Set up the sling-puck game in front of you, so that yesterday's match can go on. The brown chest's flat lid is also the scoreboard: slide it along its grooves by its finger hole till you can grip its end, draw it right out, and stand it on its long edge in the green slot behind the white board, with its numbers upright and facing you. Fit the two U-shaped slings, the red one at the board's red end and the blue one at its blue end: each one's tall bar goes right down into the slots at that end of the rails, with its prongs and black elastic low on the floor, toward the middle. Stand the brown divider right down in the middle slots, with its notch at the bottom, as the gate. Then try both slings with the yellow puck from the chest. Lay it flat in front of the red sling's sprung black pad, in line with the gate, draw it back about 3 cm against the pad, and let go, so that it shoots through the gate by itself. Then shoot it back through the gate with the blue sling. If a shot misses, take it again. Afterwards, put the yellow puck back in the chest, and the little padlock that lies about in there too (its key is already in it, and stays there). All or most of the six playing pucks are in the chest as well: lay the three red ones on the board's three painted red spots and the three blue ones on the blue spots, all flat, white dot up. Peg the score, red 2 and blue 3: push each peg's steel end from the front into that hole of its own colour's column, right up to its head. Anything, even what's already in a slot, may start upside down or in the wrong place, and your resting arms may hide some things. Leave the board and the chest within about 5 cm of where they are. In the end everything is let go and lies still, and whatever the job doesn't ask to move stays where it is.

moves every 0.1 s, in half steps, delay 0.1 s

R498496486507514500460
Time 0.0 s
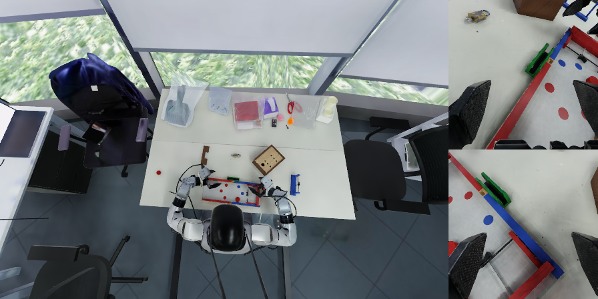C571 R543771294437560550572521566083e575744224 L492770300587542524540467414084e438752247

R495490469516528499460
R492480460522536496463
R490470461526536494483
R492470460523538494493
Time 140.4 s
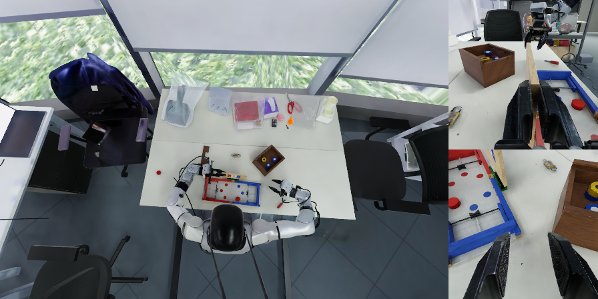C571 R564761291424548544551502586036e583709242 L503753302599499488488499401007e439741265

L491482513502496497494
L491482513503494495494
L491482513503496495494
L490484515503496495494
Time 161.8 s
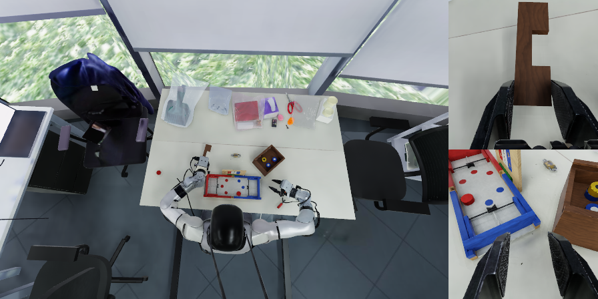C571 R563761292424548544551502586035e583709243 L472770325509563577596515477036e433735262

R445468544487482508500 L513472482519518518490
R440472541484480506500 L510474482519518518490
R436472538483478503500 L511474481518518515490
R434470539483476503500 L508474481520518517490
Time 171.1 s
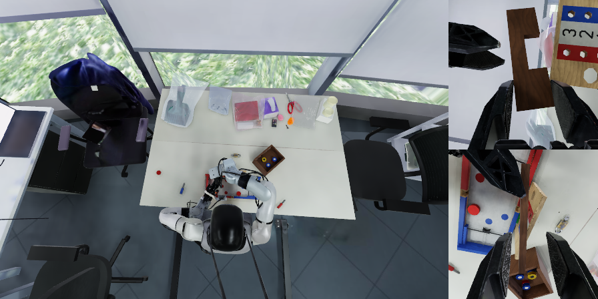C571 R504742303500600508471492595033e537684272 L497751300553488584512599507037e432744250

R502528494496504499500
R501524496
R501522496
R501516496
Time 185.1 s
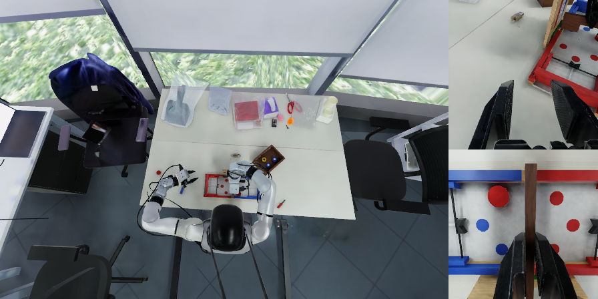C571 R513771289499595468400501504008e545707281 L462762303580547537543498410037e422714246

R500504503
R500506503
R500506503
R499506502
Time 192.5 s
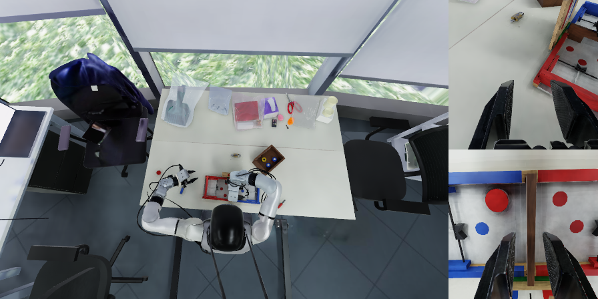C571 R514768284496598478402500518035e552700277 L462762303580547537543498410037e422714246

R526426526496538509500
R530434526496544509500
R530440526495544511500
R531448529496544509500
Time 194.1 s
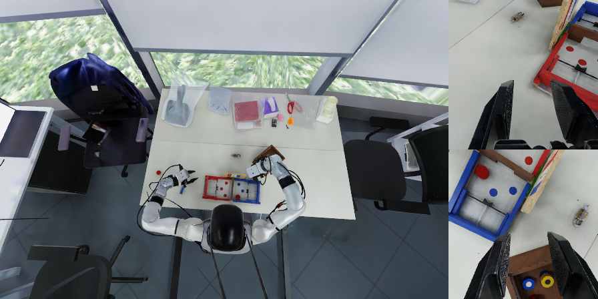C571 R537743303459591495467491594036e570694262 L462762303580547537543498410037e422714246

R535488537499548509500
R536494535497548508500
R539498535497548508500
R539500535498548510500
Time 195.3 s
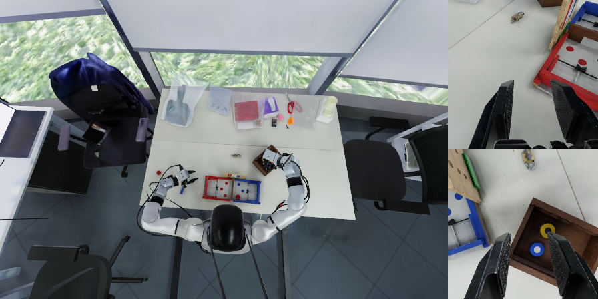C571 R556749319455585526548499588036e572698262 L462762303580547537543498410037e422714246

R531526529500536507500
R526520526501530506500
R519512518502522504500
R511510515503514502500
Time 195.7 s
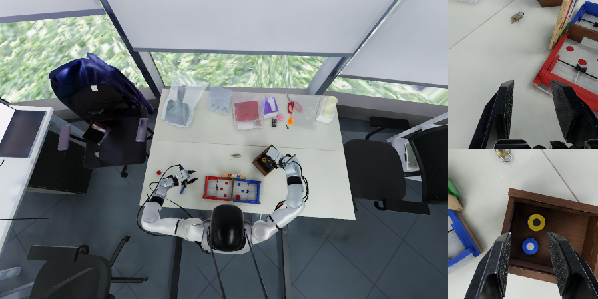C571 R560754323457584533563502577036e572701264 L462762303580547537543498410037e422714246

R506510512502508501500
R504512512503506500500
R502510511503506500500
R502510511503506500500
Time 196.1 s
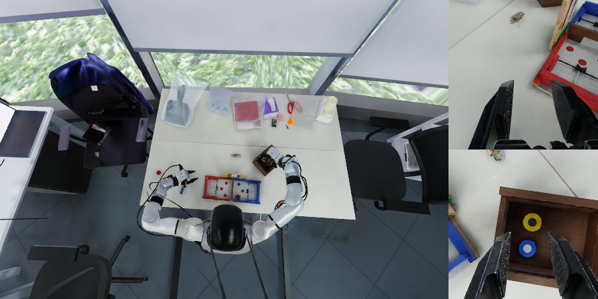C571 R561757324459584535566502575036e572703265 L462762303580547537543498410037e422714246

R503510510
R503508510502504501500
R506500509
R503496507
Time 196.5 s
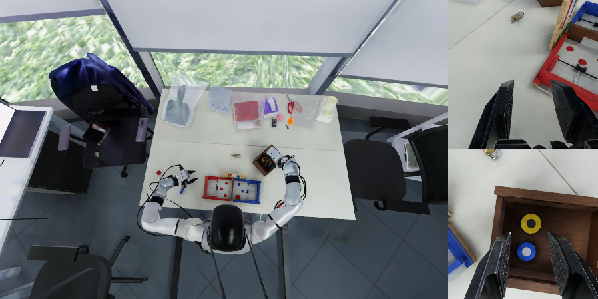C571 R560759325459584535568503574036e571704265 L462762303580547537543498410037e422714246

R504494505
R502496504
R502496504
R502496504
R503496502
R503496502
R503496502
R505496503
R505496503
R505496503
R505496503
R503496502
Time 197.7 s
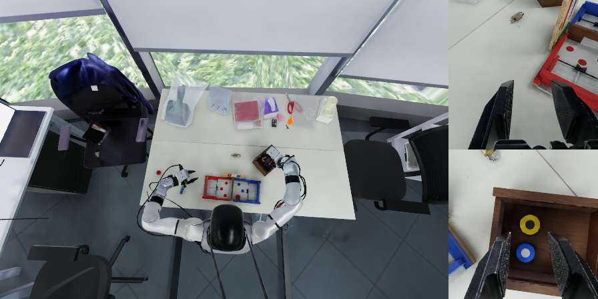C571 R561759325459584535568502573036e571704265 L462762303580547537543498410037e422714246

R503496502
R503498502
R503498502
R502496504
R500496503
R500498503
R500496503
R502496501
R502498501
R502496501
R502496504
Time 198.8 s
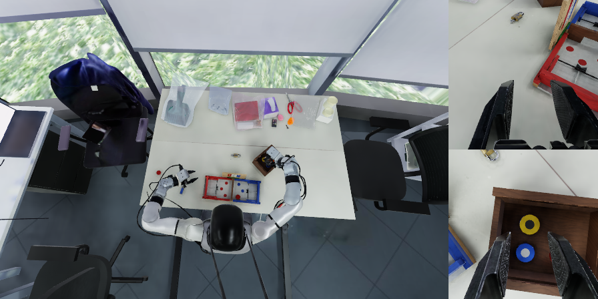C571 R561759325459584535568502573036e571704265 L462762303580547537543498410037e422714246

R503496502
R498512506
R496524509
R495528511
R498516510
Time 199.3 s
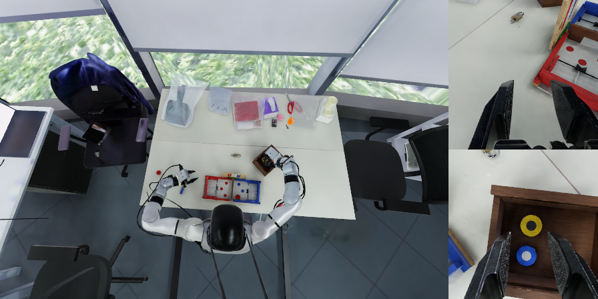C571 R560763325459584534568503574036e571706266 L462762303580547537543498410037e422714246

R498512510
R500512510
R499512509
R501506508
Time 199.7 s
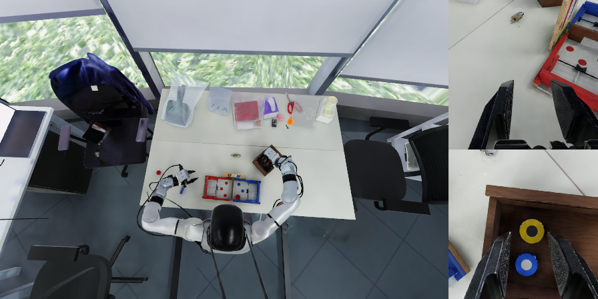C571 R559766326459584535568503574036e570708268 L462762303580547537543498410037e422714246

R500508507
R500510507
R500510507
R500504507
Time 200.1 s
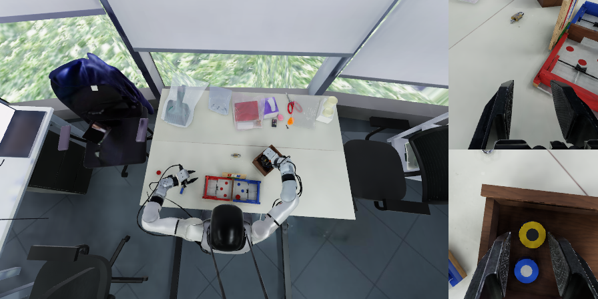C571 R558768327459584535568503574036e570709268 L462762303580547537543498410037e422714246

R503500507
R504498505
R503498502
R503496502
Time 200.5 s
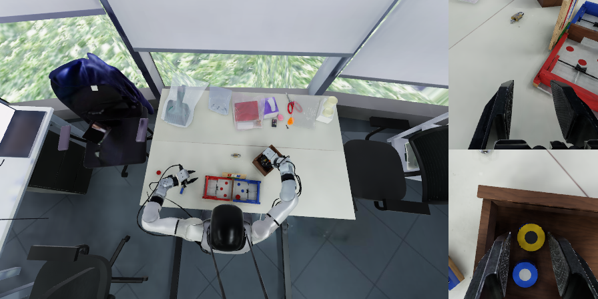C571 R558768327459584535568502573036e569710269 L462762303580547537543498410037e422714246

R503496502
R503496502
R505496503
R503496502
R503496502
R503496502
R503496502
R503496502
R503496502
R505496503
R505496503
R505496503
R503496502
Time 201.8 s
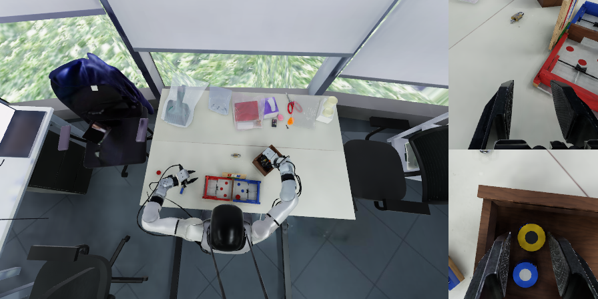C571 R558768327459584535568502573036e569710269 L462762303580547537543498410037e422714246

R503496502
R503498502
R503496502
R503496502
R503498502
R503496502
R503496502
R503496502
R505494503
R505494503
R505494503
R502496504
R502496504
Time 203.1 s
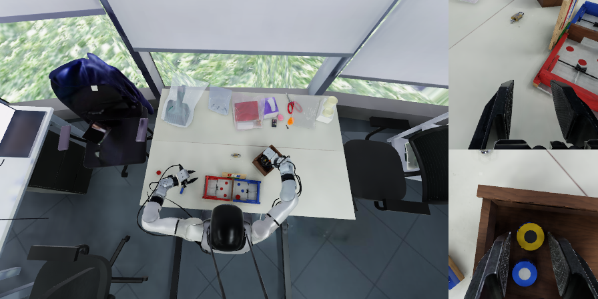C571 R558768327459584535568503573036e569710269 L462762303580547537543498410037e422714246

R502496504503500500464
R502496504503500500464
R503496502503500500475
R503496502501502498475
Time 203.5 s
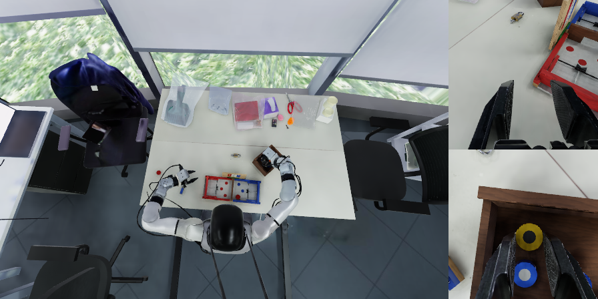C571 R558768327458584536568502574025e569710269 L462762303580547537543498410037e422714246

R503498502501502498475
R503496502
R503496502
R503496502
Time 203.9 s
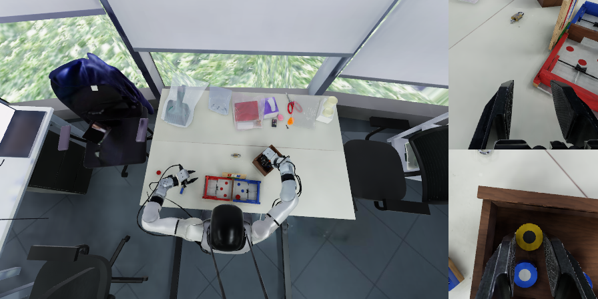C571 R558768327459584536568502573025e569710269 L462762303580547537543498410037e422714246

R503496502
R503496502
R503496502
R503496502
R503496502
R503496502
R503496502
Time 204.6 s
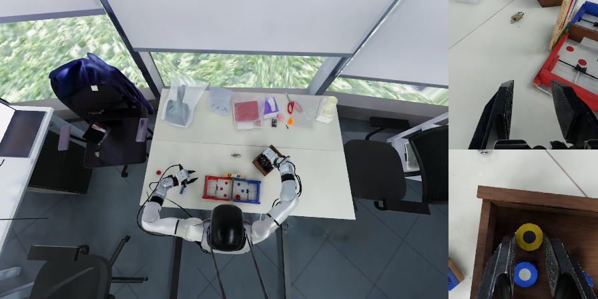C571 R558768327459584536568502573025e569710269 L462762303580547537543498410037e422714246

R503498502
R503498502
R503498502
hold
hold
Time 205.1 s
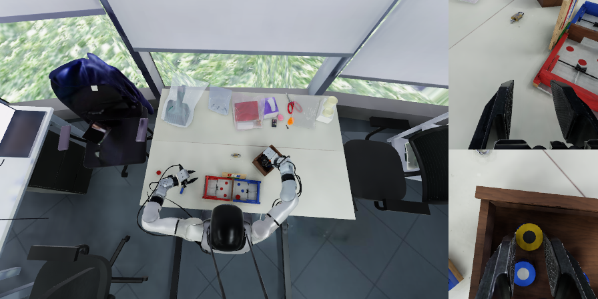C571 R559768327459584536569502573025e569709268 L462762303580547537543498410037e422714246

R500482500
R500464500
R493448495
R490442490500498497490
R467452481500496493490
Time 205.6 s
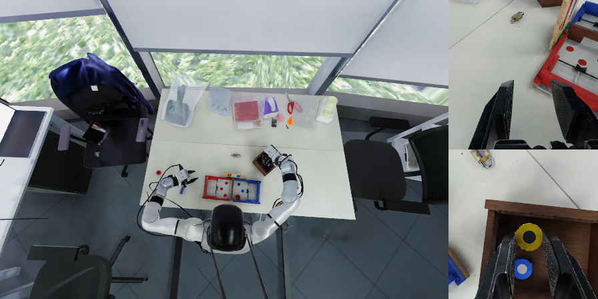C571 R558758328459582539569500573025e570704267 L462762303580547537543498410037e422714246

R445468474501494491490
R444488473499494492490
R437490471502492494490
R427486471503490495490
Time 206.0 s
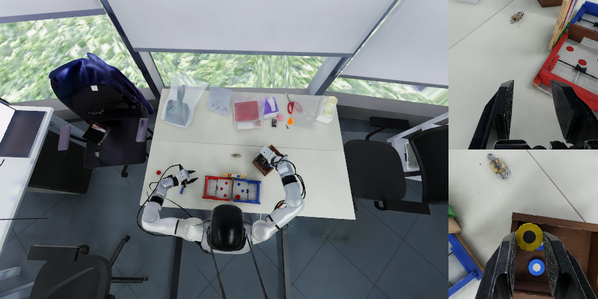C571 R550753325462584538566495575025e571699264 L462762303580547537543498410037e422714246

R416482466505488496490
R442490474501492498490
R445490471502490501490
R440488467503488502490
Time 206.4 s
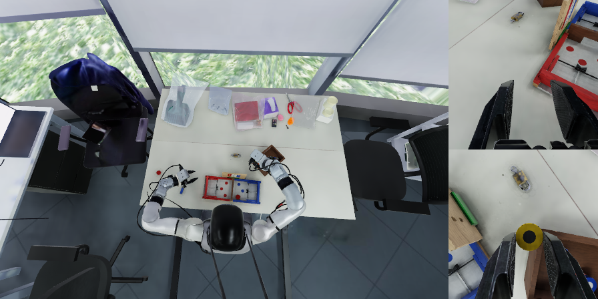C571 R539751320462584538562493578025e571696262 L462762303580547537543498410037e422714246

R422482458505484503490e505502493
R444488468502488504490e504506498
R445488466504486508490
R443486460505482511490
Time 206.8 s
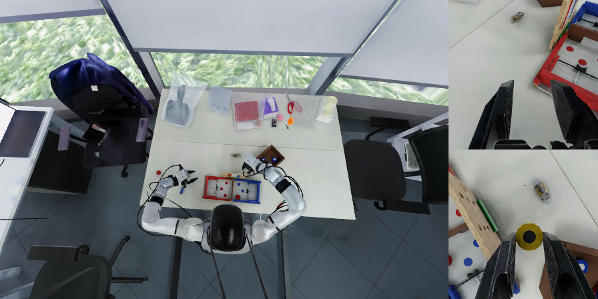C571 R530749315458582537557492582025e572696261 L462762303580547537543498410037e422714246

R428488447505478513490
R446490462503482510490
R448492459502480514490
R447494450503476517490
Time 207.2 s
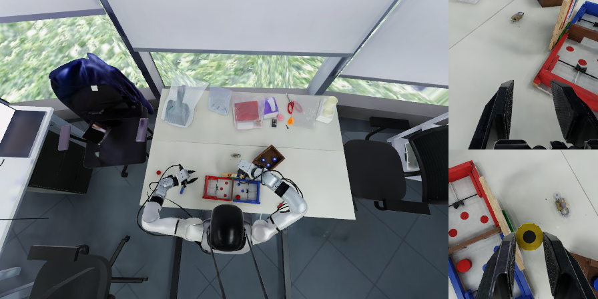C571 R521748308449579534549494587025e573696260 L462762303580547537543498410037e422714246

R442496447503476520490
R442502440503472520490
R442508437504468522490
R455506449503474517490
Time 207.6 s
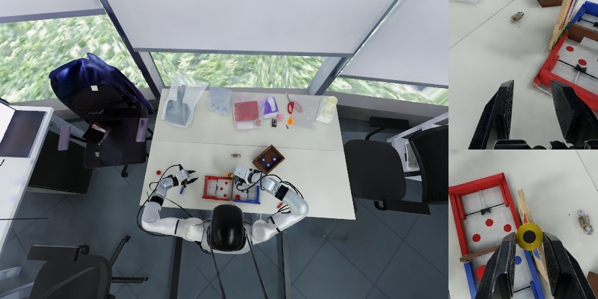C571 R512748298435572526536499593025e574698259 L462762303580547537543498410037e422714246

R457516453504474512490
R455530449504472508490
R455540446503470507490
R455550456502474497490e482536539
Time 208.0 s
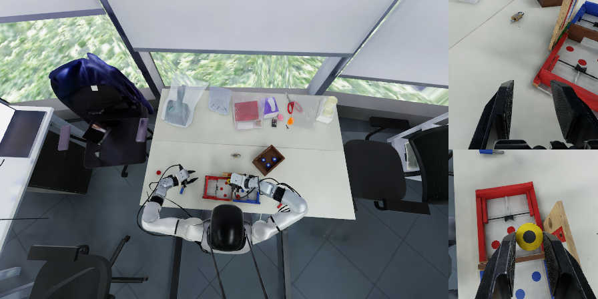C571 R504754289428568515520500598025e573702263 L462762303580547537543498410037e422714246

R456560469499478487490e469538551
R461560480501482481490
R472554498502492477490
R484550506500498476490
